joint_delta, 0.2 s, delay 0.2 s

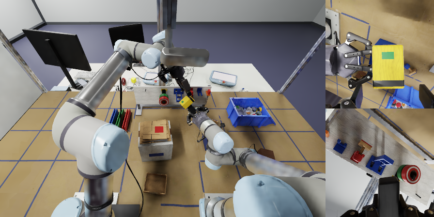R joints 89 -96 147 -211 -74 145, 488 -178 314, 91 24 -34, -39 79 -47, 30. L joints -113 -117 -50 -102 61 -132, 521 -139 419, -21 -44 -87, 91 25 -34, 79. Camera -70 -12 926, 68 1 -73, 0 -100 0

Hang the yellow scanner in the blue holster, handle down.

R500500500500500500470 L484515414582499481501
